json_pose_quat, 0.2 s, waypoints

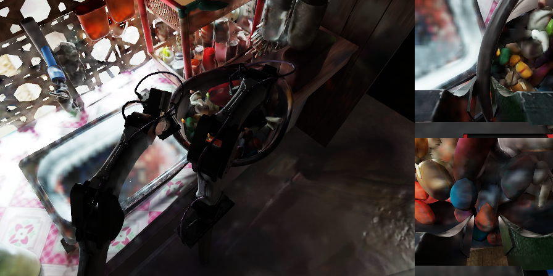R 75 -478 169, 20 -7 -98, -38 -92 -1, 47. L 267 -315 154, 39 -52 -76, -33 -85 41, 24. Camera -199 -4 941, 38 -39 -84, -70 -71 2
{"right": {"position": [0.075, -0.478, 0.169], "rotation": [0.016, 0.975, -0.194, 0.104], "gripper": 0.047}, "left": {"position": [0.267, -0.315, 0.154], "rotation": [0.249, 0.931, -0.113, 0.241], "gripper": 0.024}}

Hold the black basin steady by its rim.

{"right": {"position": [0.074, -0.477, 0.169], "rotation": [0.017, 0.976, -0.194, 0.100], "gripper": 0.040}, "left": {"position": [0.265, -0.315, 0.159], "rotation": [0.254, 0.930, -0.115, 0.241], "gripper": 0.017}}
